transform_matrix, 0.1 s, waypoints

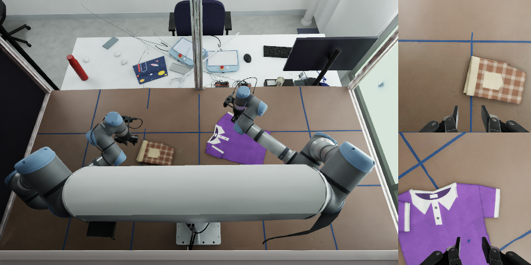R 623 -261 139, 0 1 -100, 82 -57 -1, 43. L 424 416 218, 0 0 -100, -1 -100 0, 44. Camera -163 -26 1544, 44 1 -90, -1 -100 -2
right matrix: 0.568 0.823 -0.004 0.623 0.823 -0.568 0.006 -0.261 0.003 -0.007 -1.000 0.139; gripper: 0.043
left matrix: 1.000 -0.010 -0.001 0.424 -0.010 -1.000 -0.004 0.416 -0.001 0.004 -1.000 0.218; gripper: 0.044

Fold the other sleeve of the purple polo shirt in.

right matrix: 0.566 0.824 0.000 0.678 0.824 -0.566 0.007 -0.306 0.006 -0.004 -1.000 0.130
left matrix: 1.000 -0.010 0.000 0.424 -0.010 -1.000 0.006 0.416 0.000 -0.006 -1.000 0.218
